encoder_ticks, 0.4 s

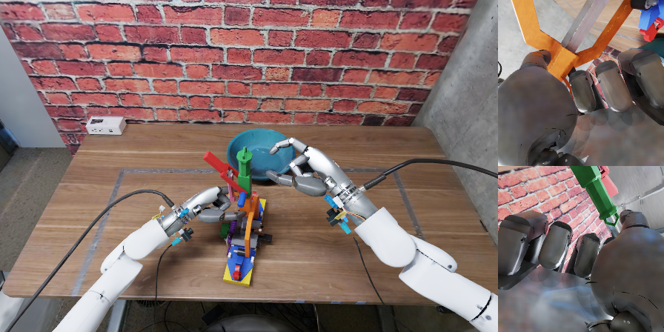R joints -57 -70 -19 -132 23 7 -20, 486 -35 389, 15 98 -13, -97 13 -19, 43, tips -23 -130 249, -20 -182 250, -3 -137 150, 18 -140 143, 34 -151 127. L joints 47 35 25 -81 -7 -32 -10, 509 30 181, -16 -96 -24, 99 -16 0, 26, tips -45 148 237, -44 183 237, -19 146 142, 0 150 131, 19 159 122. Camera 41 8 890, 66 1 -75, 2 -100 0
1404,1256,1830,549,2305,2123,1815,43,-23,-130,249,-20,-182,250,-3,-137,150,18,-140,143,34,-151,127,2588,2444,2329,1128,1973,1681,1935,26,-45,148,237,-44,183,237,-19,146,142,0,150,131,19,159,122

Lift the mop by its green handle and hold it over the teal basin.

1423,1331,1799,515,2391,2024,1777,46,-23,-130,249,-20,-182,250,-3,-137,150,18,-140,143,34,-151,127,2588,2444,2329,1128,1973,1681,1935,0,-45,148,237,-44,183,237,-19,146,142,0,150,131,19,159,122
